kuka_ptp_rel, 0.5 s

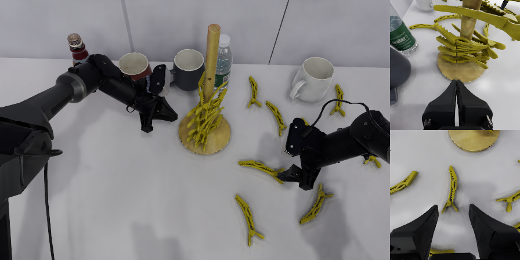R joints -2 97 -53 38 47 -101, 317 -210 49, 14 44 -89, 96 -29 0, 55. L joints -13 129 -98 -48 61 99, 442 59 48, 2 -69 -72, -100 -1 -1, 0. Camera 1 4 695, 53 0 -85, 2 -100 2

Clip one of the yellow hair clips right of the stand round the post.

R: PTP_REL {A1 -0.46, A2 3.05, A3 3.63, A4 3.82, A5 -3.82, A6 -8.82}
R: GRIP(55.9)
L: PTP_REL {A1 -1.74, A2 0.81, A3 0.43, A4 -0.68, A5 -1.95, A6 -0.14}
